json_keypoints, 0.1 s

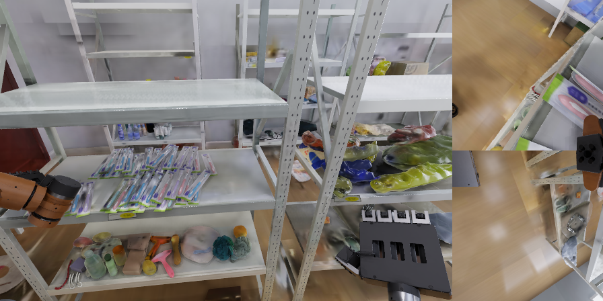R 533 -268 146, 42 -30 -85, -59 62 -51, 47, tips -96 -74 149, -100 -121 152, -76 -139 151, -37 -90 44, -18 -109 36. L 555 921 31, 1 21 -98, -16 97 21, 69, tips -98 72 151, -116 141 153, -92 161 151, -36 90 43, -18 109 35. Base. Head 14 28. Camera 86 13 619, 86 22 -47, 24 -97 0
{"right": {"points": [482.2, -231.3, 249.0, 552.4, -288.5, 163.5, 513.0, -247.0, 129.3], "thumb": [-95.6, -73.8, 149.1], "index": [-100.3, -121.1, 152.5], "middle": [-76.3, -138.9, 150.8], "ring": [-36.9, -90.3, 43.7], "little": [-18.3, -108.8, 36.2]}, "left": {"points": [553.0, 895.7, 148.0, 547.8, 964.0, 39.9, 561.9, 878.1, 21.6], "thumb": [-97.5, 72.2, 150.7], "index": [-116.2, 141.3, 153.2], "middle": [-92.3, 160.6, 151.0], "ring": [-36.4, 90.2, 43.1], "little": [-18.1, 108.9, 35.4]}, "base": [0.0, 0.0, 0.000], "head": [0.241, 0.487]}

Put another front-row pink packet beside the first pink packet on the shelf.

{"right": {"points": [482.0, -231.1, 248.8, 552.1, -288.1, 163.2, 513.2, -247.2, 129.4], "thumb": [-95.8, -73.4, 149.5], "index": [-99.8, -120.4, 152.4], "middle": [-75.7, -138.1, 150.7], "ring": [-37.1, -90.4, 43.3], "little": [-18.5, -108.9, 35.8]}, "left": {"points": [556.2, 884.6, 152.8, 551.0, 952.3, 44.6, 564.9, 867.6, 26.5], "thumb": [-97.4, 70.9, 151.9], "ring": [-36.5, 90.2, 43.0], "little": [-18.6, 109.3, 34.5]}, "head": [0.241, 0.486]}
